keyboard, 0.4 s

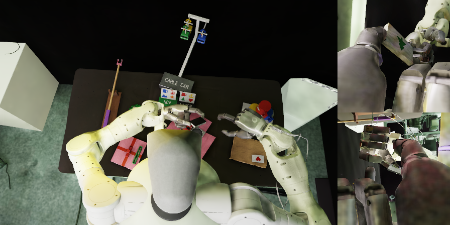R 212 997 311, -73 66 14, 31 51 -80, 44, tips -35 -70 202, -32 -121 202, -16 -76 100, 4 -80 92, 22 -87 79. L 94 992 318, 56 -44 -70, 82 39 42, 56, tips -40 73 198, -40 141 198, -12 79 98, 5 80 91, 25 86 80. Camera 1310, -1 94 34, 100 1 0

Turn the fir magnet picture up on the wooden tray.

R> z3 L> a65 f3 w34 k23 q12 l13 x43
